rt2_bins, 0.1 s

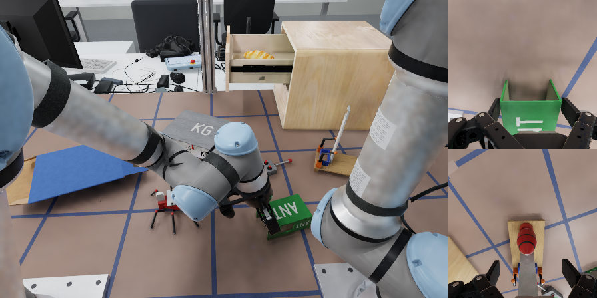R 409 -542 167, 13 29 -95, -92 38 -1, 89. L 239 -147 45, 7 -30 -95, 97 23 0, 88. Camera -168 -14 644, 76 -4 -65, -5 -100 -1

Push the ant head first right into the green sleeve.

0 126 129 143 128 128 128 0 128 128 128 128 128 128 12
